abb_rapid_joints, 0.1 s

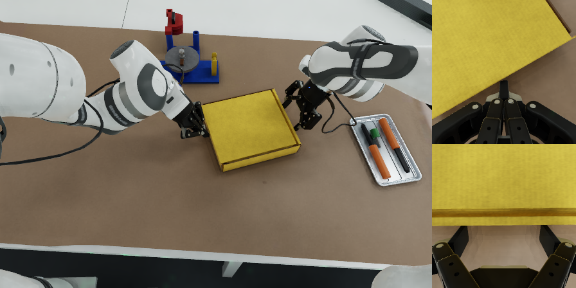R joints -24 24 35 -118 16 135 -110, 549 -229 23, -14 40 -91, 95 32 0, 87. L joints -14 16 -21 -125 -47 143 107, 464 31 45, -11 -55 -83, -98 19 1, 0. Camera -9 7 837, 49 -1 -87, 4 -100 4
T_ROB_R: MoveAbsJ [-23.6,23.5,34.5,-118.4,16.0,134.8,-110.3], vmax, fine, tool0;
T_ROB_R: g_MoveTo 86.9;
T_ROB_L: MoveAbsJ [-13.6,15.6,-21.3,-125.0,-46.6,142.8,107.3], vmax, fine, tool0;
T_ROB_L: g_MoveTo 0.0;

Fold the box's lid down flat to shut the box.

T_ROB_R: g_MoveTo 87.5;
T_ROB_L: MoveAbsJ [-14.5,16.4,-21.9,-123.2,-46.7,143.2,106.1], vmax, fine, tool0;
